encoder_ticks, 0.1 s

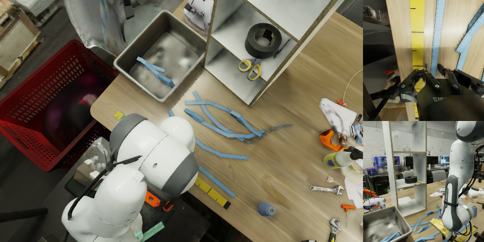R joints 1 36 0 -152 -1 188 90, 364 8 15, -3 1 -100, 100 3 -3, 36. Camera 224 -94 1320, 19 15 -97, 64 -77 1
2058,2452,2046,316,2035,4185,3072,36

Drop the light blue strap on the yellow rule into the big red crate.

2074,2459,2034,317,2054,4206,3077,35
